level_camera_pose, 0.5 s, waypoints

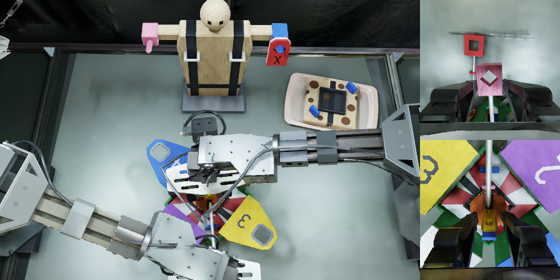R 0 736 196, -1 100 0, -99 -1 -10, 31. L 15 741 40, 3 100 -2, -100 3 -3, 36. Camera 808, 0 92 40, 100 0 0
R500684299499600500401499490031 L504685260503600498400503497036

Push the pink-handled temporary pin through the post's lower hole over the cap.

R500685299500600500401500490032 L503685264503600498400503497000
